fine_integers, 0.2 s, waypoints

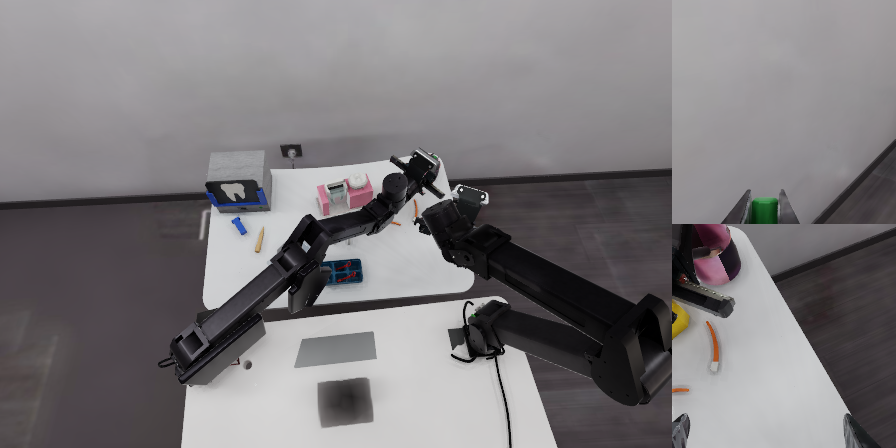R 251 -285 171, 64 -31 -70, -45 -89 -1, 76. L 467 -293 133, 68 -73 4, -73 -68 -10, 12. Camera -115 12 931, 46 -3 -89, -10 -100 -2
25096,-28458,17149,26720,-6409,11331,7614,46652,-29267,13296,16834,-8440,18341,1168

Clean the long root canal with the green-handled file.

25106,-28454,17165,26723,-6412,11332,7772,46829,-29389,12021,16917,-8482,18252,0
